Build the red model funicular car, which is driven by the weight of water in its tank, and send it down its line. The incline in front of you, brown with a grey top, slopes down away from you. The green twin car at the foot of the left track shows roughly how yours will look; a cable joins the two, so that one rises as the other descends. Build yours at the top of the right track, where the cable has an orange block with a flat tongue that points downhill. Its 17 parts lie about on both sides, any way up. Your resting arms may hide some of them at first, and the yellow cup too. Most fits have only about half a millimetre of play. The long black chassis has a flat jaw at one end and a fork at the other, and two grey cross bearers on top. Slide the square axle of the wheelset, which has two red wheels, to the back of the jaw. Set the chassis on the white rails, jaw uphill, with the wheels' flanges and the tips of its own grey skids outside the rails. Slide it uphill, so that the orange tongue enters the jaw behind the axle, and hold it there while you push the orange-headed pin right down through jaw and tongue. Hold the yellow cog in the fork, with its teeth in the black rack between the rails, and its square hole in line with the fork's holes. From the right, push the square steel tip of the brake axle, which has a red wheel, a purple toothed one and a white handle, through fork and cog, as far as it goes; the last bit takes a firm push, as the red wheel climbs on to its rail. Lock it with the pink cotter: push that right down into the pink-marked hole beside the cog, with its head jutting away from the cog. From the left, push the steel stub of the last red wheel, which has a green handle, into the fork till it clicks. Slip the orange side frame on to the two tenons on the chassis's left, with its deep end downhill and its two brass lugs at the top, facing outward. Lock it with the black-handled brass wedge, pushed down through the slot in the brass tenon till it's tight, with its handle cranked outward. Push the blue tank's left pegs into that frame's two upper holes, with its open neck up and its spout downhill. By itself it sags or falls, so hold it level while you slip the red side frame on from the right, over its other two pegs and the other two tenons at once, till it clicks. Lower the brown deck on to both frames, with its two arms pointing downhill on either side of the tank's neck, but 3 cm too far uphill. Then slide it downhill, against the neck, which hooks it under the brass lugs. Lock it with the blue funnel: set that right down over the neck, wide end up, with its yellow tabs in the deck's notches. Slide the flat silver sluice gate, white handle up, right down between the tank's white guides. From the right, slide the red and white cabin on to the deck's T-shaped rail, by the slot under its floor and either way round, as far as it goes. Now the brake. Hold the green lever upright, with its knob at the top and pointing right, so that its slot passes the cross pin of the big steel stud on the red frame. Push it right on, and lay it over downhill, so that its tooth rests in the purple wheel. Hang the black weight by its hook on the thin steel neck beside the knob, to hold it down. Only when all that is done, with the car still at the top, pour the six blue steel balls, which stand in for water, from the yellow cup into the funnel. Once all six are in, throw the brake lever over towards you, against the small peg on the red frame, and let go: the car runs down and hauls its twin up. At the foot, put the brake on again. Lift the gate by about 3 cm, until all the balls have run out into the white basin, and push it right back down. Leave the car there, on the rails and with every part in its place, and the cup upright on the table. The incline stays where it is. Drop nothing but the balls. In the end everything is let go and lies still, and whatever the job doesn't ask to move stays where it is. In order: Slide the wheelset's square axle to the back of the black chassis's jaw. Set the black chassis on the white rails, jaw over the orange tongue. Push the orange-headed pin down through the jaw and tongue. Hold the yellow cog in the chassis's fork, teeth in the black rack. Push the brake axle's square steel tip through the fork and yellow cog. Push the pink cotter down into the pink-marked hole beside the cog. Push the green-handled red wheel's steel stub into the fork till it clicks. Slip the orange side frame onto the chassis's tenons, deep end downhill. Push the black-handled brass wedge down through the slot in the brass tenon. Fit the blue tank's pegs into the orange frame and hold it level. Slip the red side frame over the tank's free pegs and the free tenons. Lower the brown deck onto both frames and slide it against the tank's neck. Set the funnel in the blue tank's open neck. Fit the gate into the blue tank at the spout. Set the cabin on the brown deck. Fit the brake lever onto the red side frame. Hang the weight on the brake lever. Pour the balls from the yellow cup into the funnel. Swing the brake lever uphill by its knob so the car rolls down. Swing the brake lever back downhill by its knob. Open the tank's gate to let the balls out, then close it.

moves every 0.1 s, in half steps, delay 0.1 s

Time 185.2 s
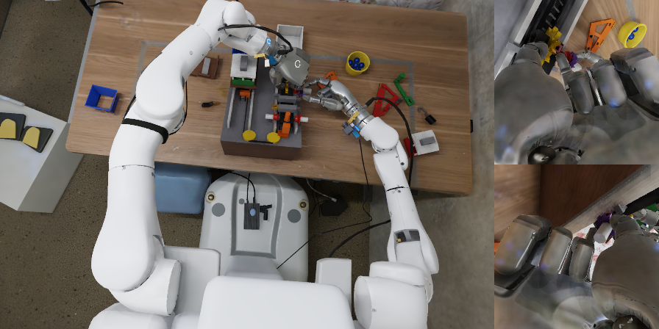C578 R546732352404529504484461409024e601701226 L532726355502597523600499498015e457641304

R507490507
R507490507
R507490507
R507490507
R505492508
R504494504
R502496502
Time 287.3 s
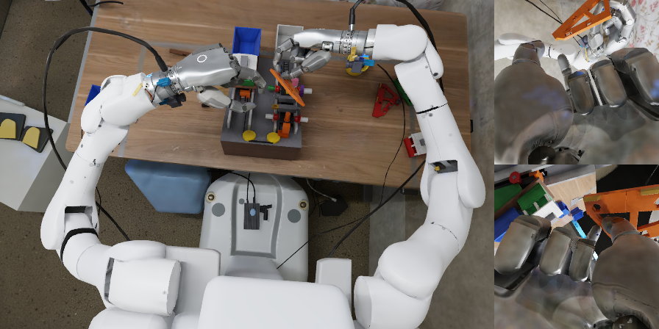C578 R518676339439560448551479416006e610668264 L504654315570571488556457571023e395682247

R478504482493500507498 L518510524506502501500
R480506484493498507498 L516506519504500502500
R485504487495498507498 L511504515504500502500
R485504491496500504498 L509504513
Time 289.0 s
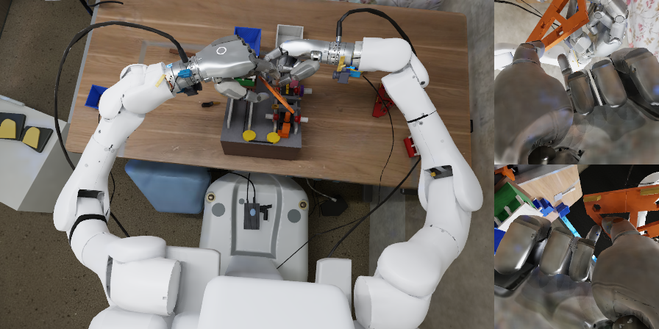C578 R511675333434550443554478419006e610671262 L512660322567574493558454567023e400684256

L514514495
L512514497
L508510497
L508510497
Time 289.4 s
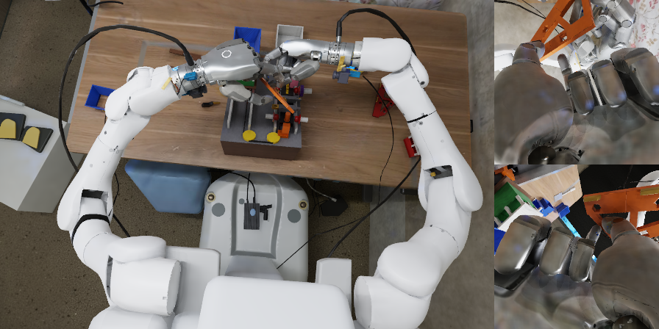C578 R511675333434550443554478419006e610671262 L514662321568573492558454567023e402685256

L510512499
L506508497
L502504498
hold
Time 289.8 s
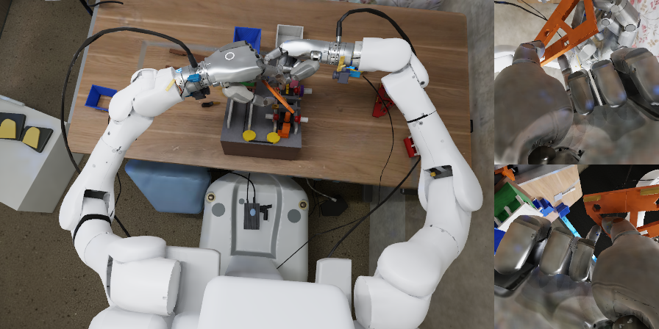C578 R511675333434550443554478419006e610671262 L515663321568573492558454567023e402686256

hold
hold
L500500500500500500475
L500500500500500500475
hold
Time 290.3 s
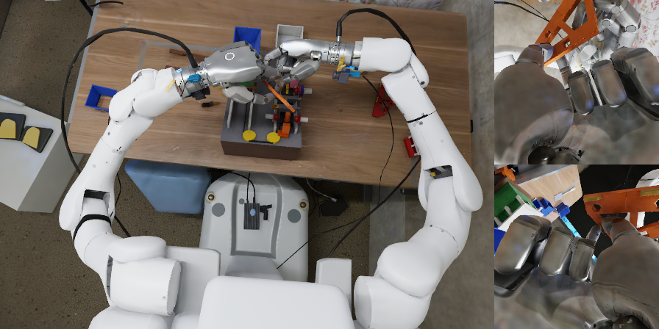C578 R511675333434550443554478419006e610671262 L515663321567573492558454567004e402686256

hold
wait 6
R500500498500500500517
R500500498500500500517
R500500500500500500510
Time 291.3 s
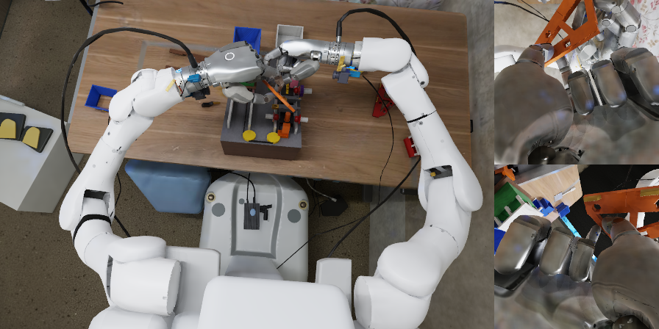C578 R511675333434550443554478419011e610671262 L515663321567573492558454567003e402686256

hold
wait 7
R513490509
R522484518
R524478522
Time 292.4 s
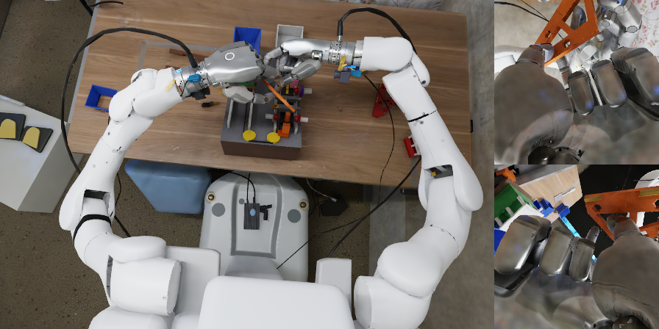C578 R512675334435549443554477419016e610671263 L515663321568573492558454567003e402686256

R513484515
R511486513
R511488511
R511486511
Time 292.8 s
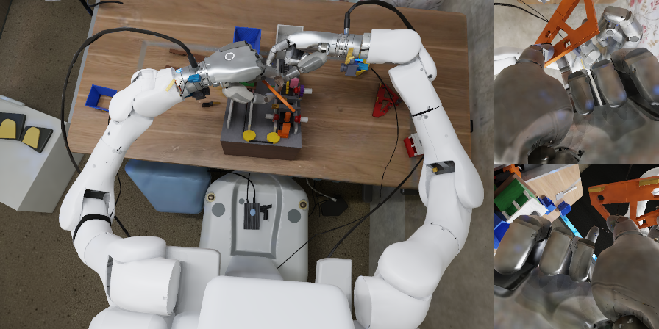C578 R515672337435550443554477419016e610669264 L515663321568573492558454567003e402686256

R509488509
R509488509e505480508
R511488511e507478507
R511492511
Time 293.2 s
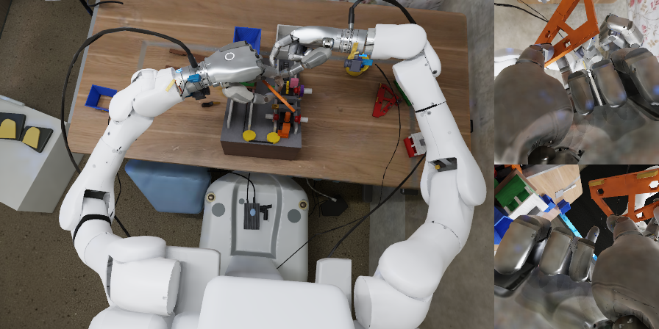C578 R517670339434549443554478419016e610667265 L515663321568573492558454567003e402686256

R507496505
hold
hold
hold
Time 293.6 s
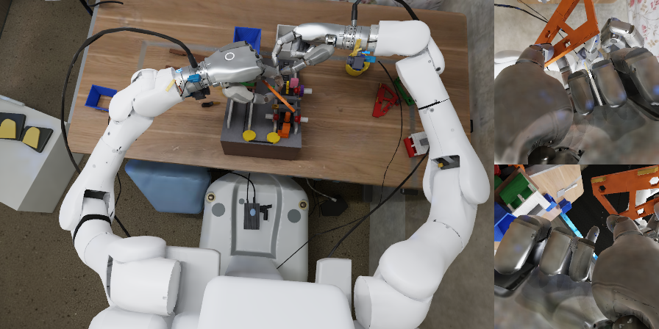C578 R518670340434550443554478419016e610666266 L515663321568573492558454567003e402686254

L496502502499490490500
L493504507500480480500
L490512503498476474500
L490514499496476474500
L492514499496476474500
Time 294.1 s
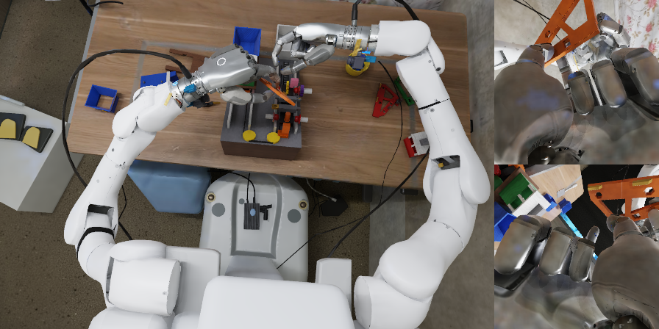C578 R518669340434550443554478419016e610665266 L514663323577563502542446573003e404692245

L492512501496476474500
L492512501496474474500
Re506486501 L490512501496474474500
Re508486501 L492512499496476474500
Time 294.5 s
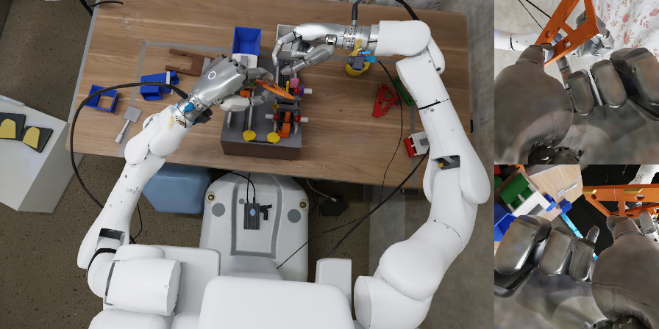C578 R518669339434549443554478419016e610665266 L512664325586549516518441579003e409699230

L492512501498476474500
L494510499498476474500
L496510498496476474500
L500508498497486484500
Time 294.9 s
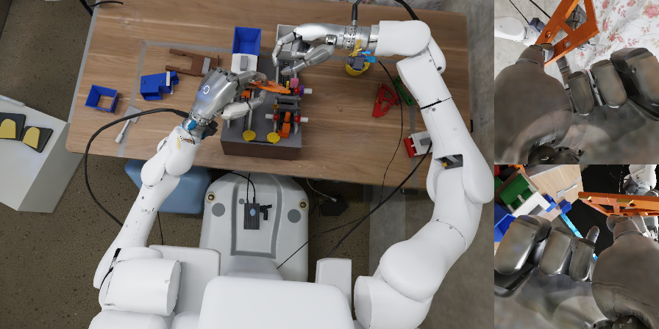C578 R518670339435550443554477419016e611664266 L510665326589533532493441580003e417704217

L502506496497498492500
R528490497502500502500
R556480495502502502500
R572476495502504502500
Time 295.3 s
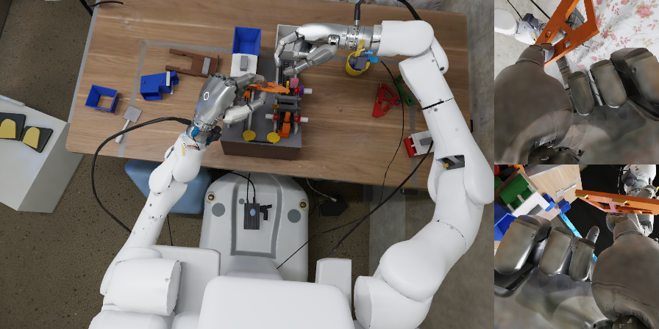C578 R521668339434549443554478419016e613663265 L510666326589529535487443581003e420705213

R569476487511512509500
R567478482519518514500e553492425
R552490477522520516505e550494415
R534500475522520516505
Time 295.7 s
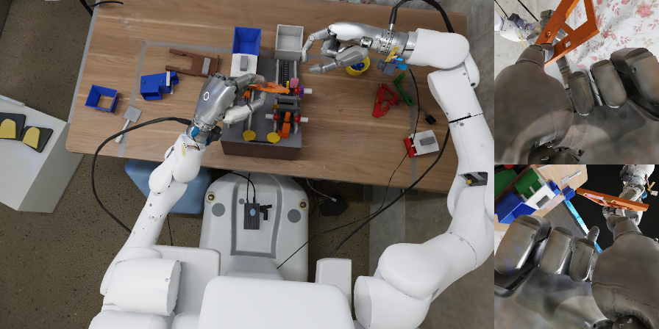C578 R535663337425549455547491412017e621661254 L510666325589529535487442581003e420705213

R522506474520520516500
R518508474520520518500
R512510475520518518500
R508512473520518516500
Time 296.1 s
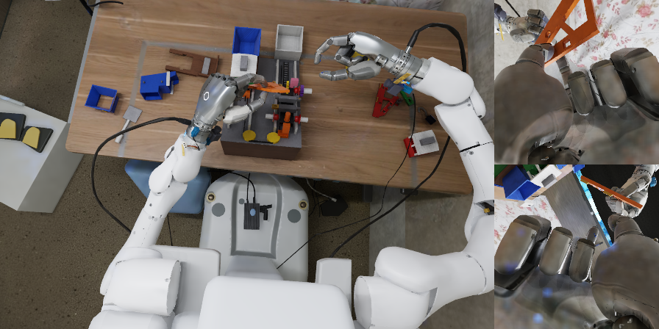C578 R540661334414545475532511406020e627661240 L510666325589529535487442581003e420705213

R506512475520520516500
R502512476520520516500e503524447
R498514476520520518505e496536452
R496510478520520520505
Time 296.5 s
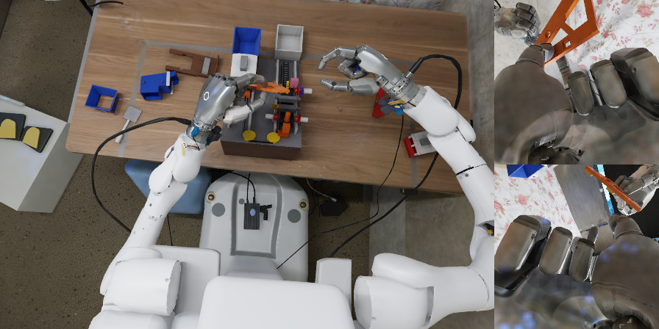C578 R542663331407537495516529406021e628663230 L510666325589529535488442581003e420705213

R492514479520520518500
R486516479520520518500
R468520481520520518500e466580463
R454522484520520518500e453596466
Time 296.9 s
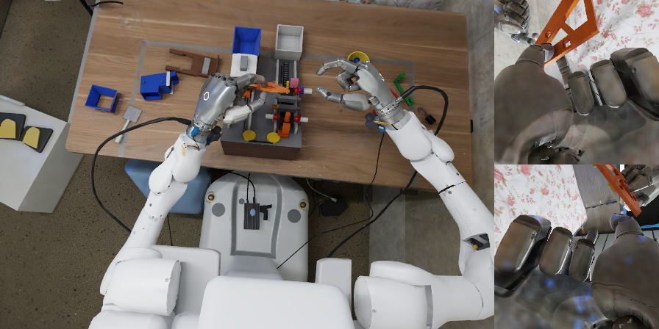C578 R539665327404524514498544410024e626671223 L510666325589529535488442581003e420705213

R471514491511512513500
R476508498505504506500
R472510503
R466512501500502502500
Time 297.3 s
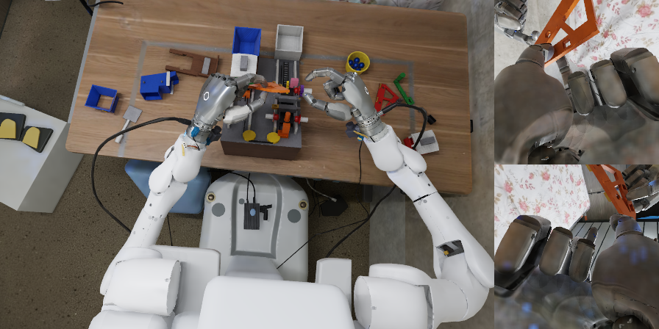C578 R533668326404516523488550414024e620683220 L510666325589529535488442581003e420705213

R472508501
R476506500
R482504502
R484504501502500502500
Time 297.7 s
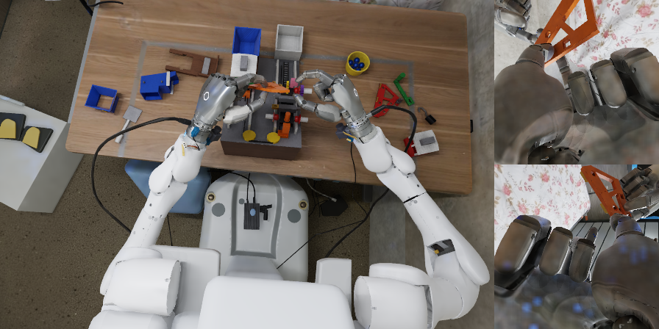C578 R528670326404516523487550414024e617686220 L510666325589529535488442581003e420705213

R484504501
R484506501
R486504501
R492502501
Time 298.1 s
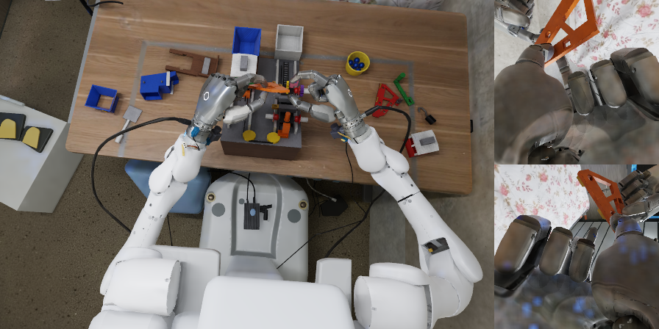C578 R525671326404515524487551415024e616688221 L510666325589529535488442581003e420705213

R496500500
hold
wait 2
R484502503
R474502506
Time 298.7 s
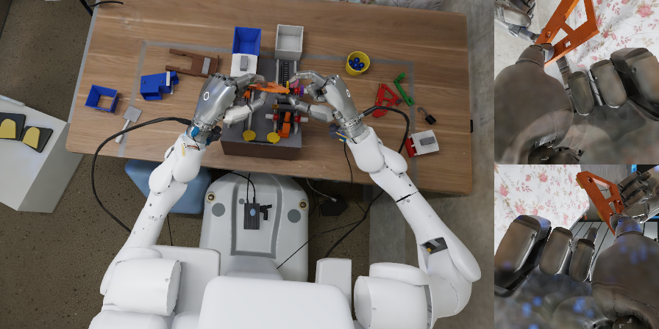C578 R524671327404515524487551415024e615689221 L510666325589529535488442581003e420705213

R474502504
R478500504
R482502504
R482502504
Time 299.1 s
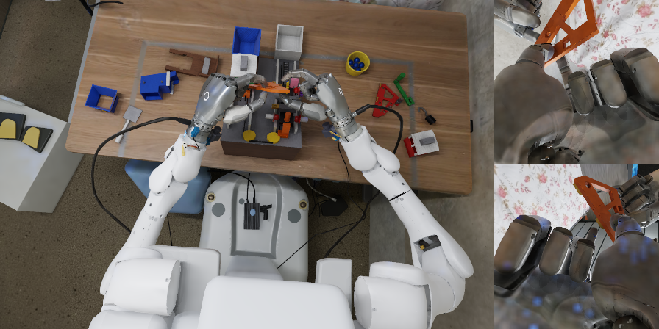C578 R520672328404515524487551415024e613691223 L510666325589529535488442581003e420705213

R484502503
R486502503
R488502503
R486502501
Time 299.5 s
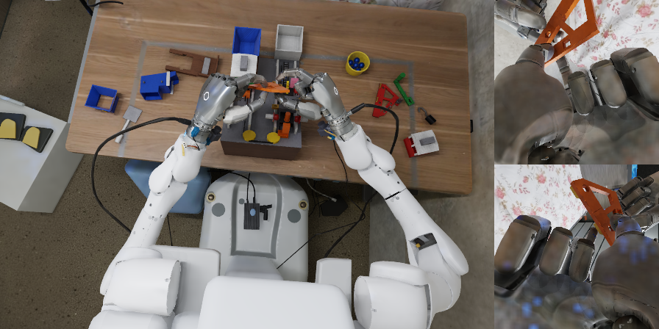C578 R517672329404514524487551415024e611693224 L510666325589529535488442581003e420705213

R492502501
R496500500
hold
hold
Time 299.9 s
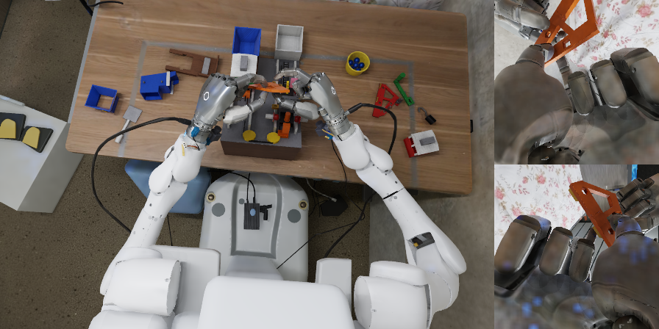C578 R516672329404515524487551415024e611693224 L510666325589529535488442581003e420705213

hold
R498502500500500500474
R500500500500500500474
R500500500500500500495
R502500504
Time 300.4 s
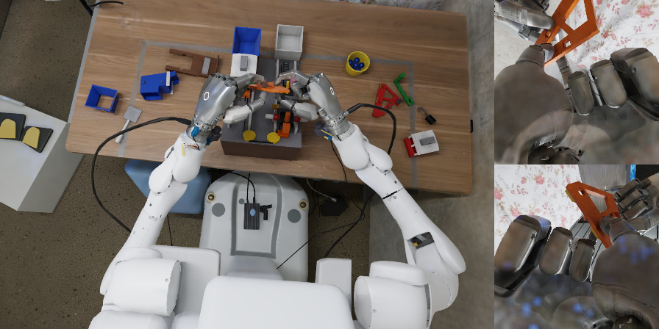C578 R515672328404515523487551415002e610694224 L510666325589529535488442581003e420705213

R504500504
R504500504
R502500504
R502500504
R504500504
R504500504
R504500504
R504500504
R502500504
R502500504
R502500502
R502500502
R502500504
R502500504
R502500502
R502500502 L502500500500500500516
R502500504 L502500500500500500516
R502500504 L500500500500500500510
hold
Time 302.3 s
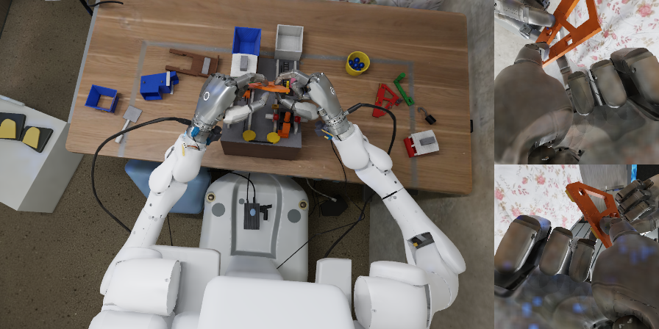C578 R516673329404515524487551415002e610694224 L510666325589529535487442581013e420705213

hold
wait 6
L483496494
L471490489
L469490487
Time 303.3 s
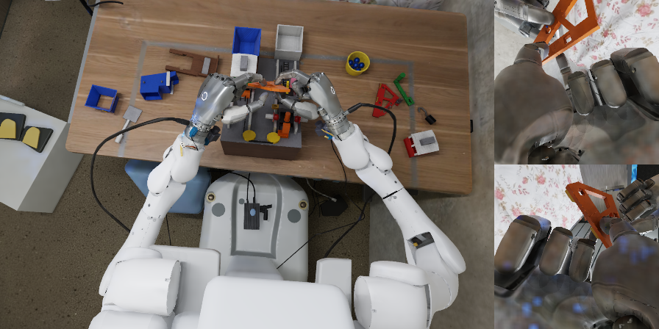C578 R516673329404515524487551415002e610693224 L508665325589528535487442581014e419704213

L483496490
L485498491
L485496491
L485496491
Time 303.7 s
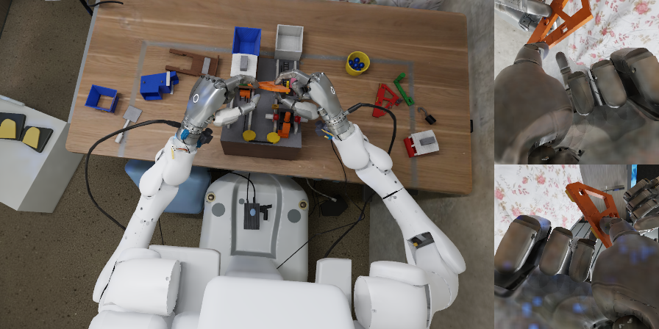C578 R516672329404515524487551415002e610694224 L504664323589529535487442581014e417703210

L487496493
L487496493
L487496493
L487498493
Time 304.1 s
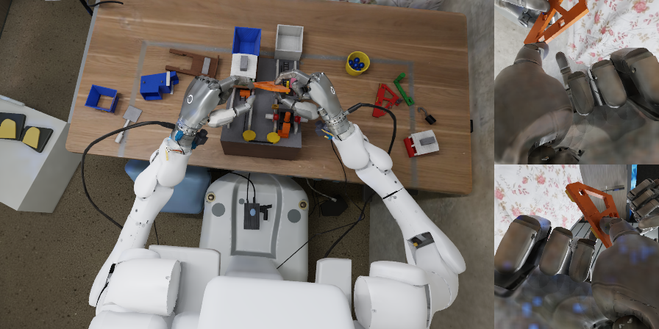C578 R516672329404515524487551415002e610694224 L501663322589529535487442581014e415702209

L493500495
L498500496
hold
hold
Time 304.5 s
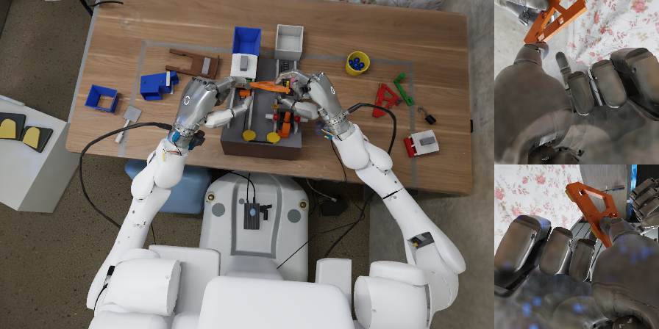C578 R516672329404515524487551415002e611693225 L500663322589529535487442581014e414701208

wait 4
R500510504505496487500
R501520508512492475500
R503526514515490468500
R501524514515490468500
R501524514515488466500
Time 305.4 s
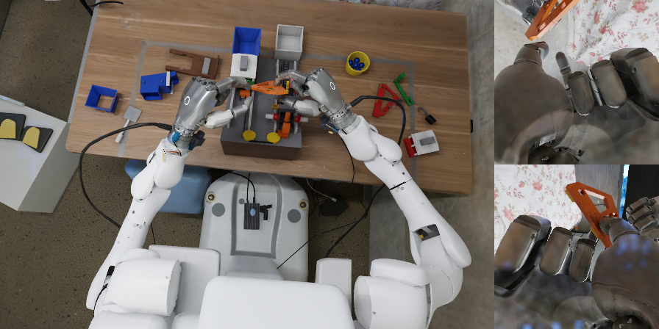C578 R515676330406528520500559419002e613690230 L500663321589529535487442581014e414701208

R501524514515488466500
R504524518517490468500
R501524516515490468500
R501524516515488468500
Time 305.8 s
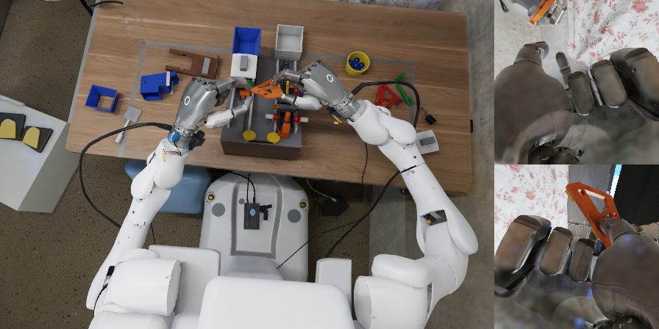C578 R515681332413547517521565427002e614685238 L500663321589529535487442581014e414701208

R501522514515488468500
R501522516515490468500
R501520514515490468500
R501520514515488468500
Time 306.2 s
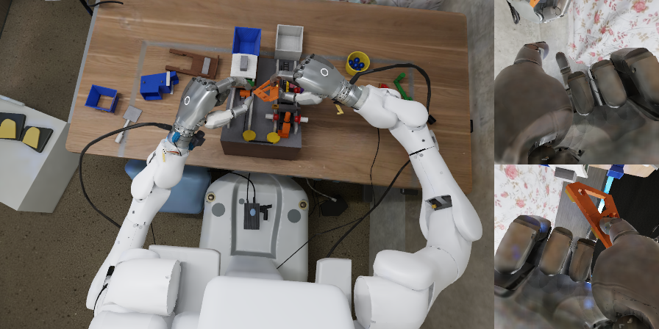C578 R516687335426565516544565437002e614680247 L500663321589529535487442581014e414701208

R499520514515488468500
R499520514515490468500
R499520514517490468500
R499518512513490473500 L482494478498498504500
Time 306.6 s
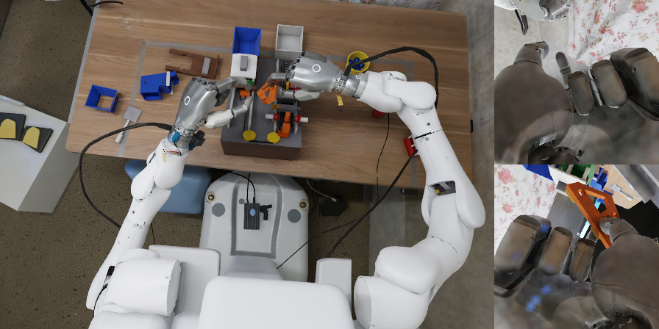C578 R516691337439577518560560447002e613676254 L500663321589529535487442581014e414700207

R499514510512490477500 L464486455499498508500
R499514510510492479500 L457486446499498510500
R499518510512492475500 L463518473494496523500
R499522510513490471500 L468546499491494535500
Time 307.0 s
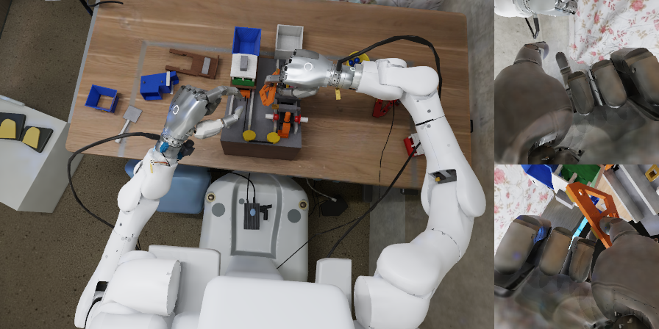C578 R516695339452585522573553456002e612671260 L494661314587535535490442581014e410695200

R499522510515488468500 L474560523492492539500
R499520512515488468500 L481562532493492537500
R499512508510494481500 L490538523496496522500
R499510506508494483500 L494534527498496520500
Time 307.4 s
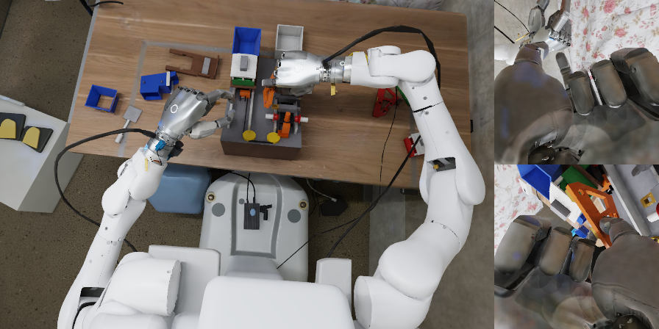C578 R516699341468591528585540467002e609667266 L490672317575556536500446584014e404690199

R501520508510492477500e494470523 L493550537496494526500
R499514506508492479500e496468520 L495544533496496522500
R499512506510492481500 L499540534496496522500
R501518508512492477500 L500550542496494526500
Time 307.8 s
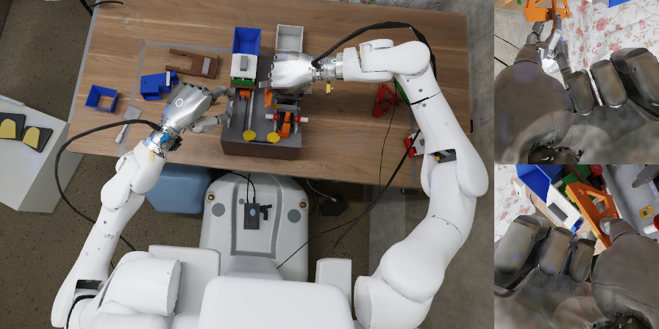C578 R516702342479592532591531473002e608663270 L489680323564568536506449586014e401689204

R496516504510492479500 L502548542496496522500
R496512504508492481500 L508544545496498518500
R501516506508494481500e496472516 L511546553496496520500
R501516506508494481500e496468516 L513546553498496520500e506516564
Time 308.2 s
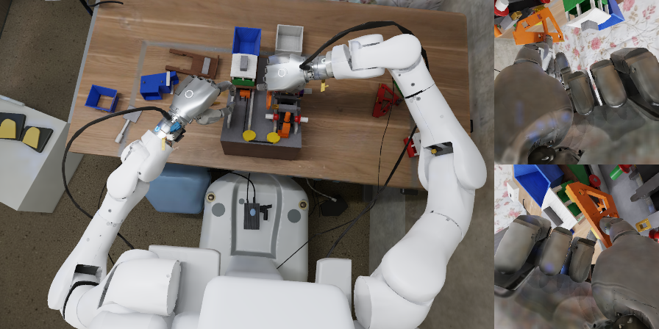C578 R515705343490592538596519480002e606660273 L489691331551579535512453588014e399690213

R502512504507494485500 L514528537499498512500e508514545
R502512500505496491500 L515518535
R502514496501498494500 L515516535500500502500
R501514494 L515516533
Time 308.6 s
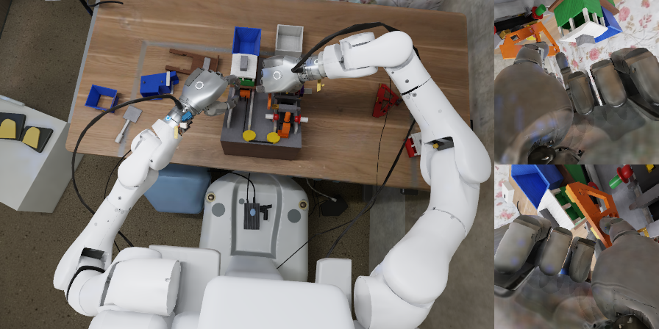C578 R516707344496591542598512484002e605656275 L492697338544583535514456588014e400692221

R502512496500500496500e508488499 L513512529500500502500
R502510498e508486497 L510510523
R504510498 L508508519
R504508498502500498500 L508506517500498502500
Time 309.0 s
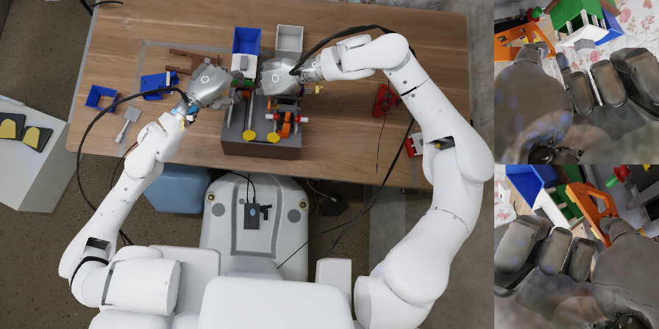C578 R516708343497591542598510484002e606655275 L494700343543583534515456588014e401693227

R504508498 L506506518
R502508498 L507504515
R504508500500500498500 L505506516
R502506500e506486499 L505504512
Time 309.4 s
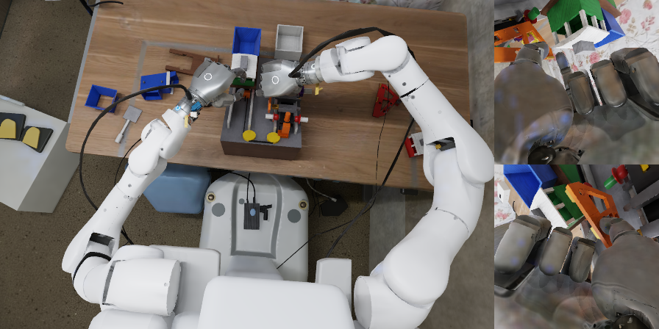C578 R516709343498590543598509484002e606655275 L496701345542584534515456589014e402694229

R502506498e506486499 L501502508
R504504500 L500498504
L500498504
L500498504
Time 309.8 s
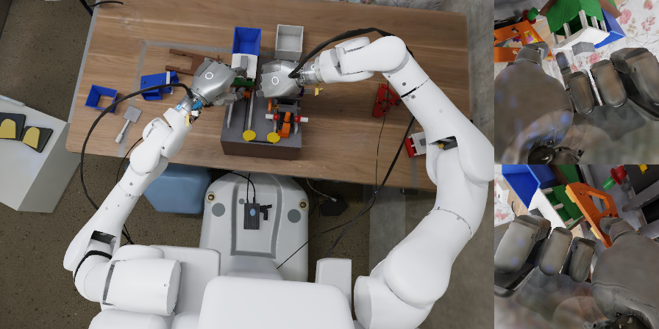C578 R516710343499591542598509485002e607654275 L496702346542584534515456589014e403694230

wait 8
R502498502
R504498502500502500500
R508500499
R512500499
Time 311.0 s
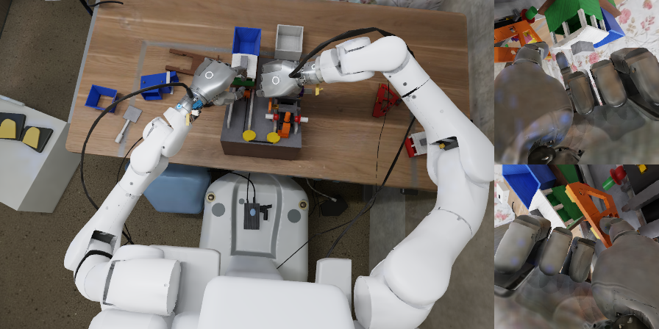C578 R517710343499591542598509484002e607653275 L496702346542584535515456589014e403695230

R514500499
R510500499
R512500499
R516500499e513488491
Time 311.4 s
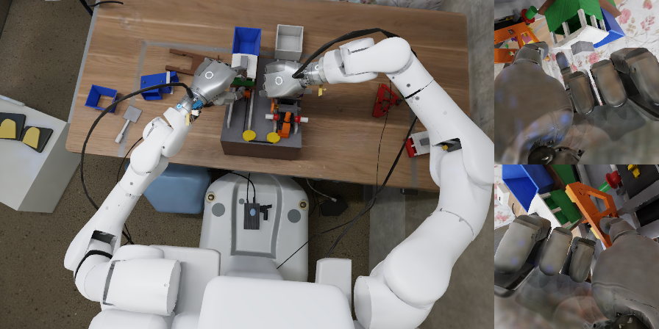C578 R519710343499591542598509483002e608653274 L496702346542584535515456589014e403695230

R512498499e511488493
R506500499
R500498500
hold
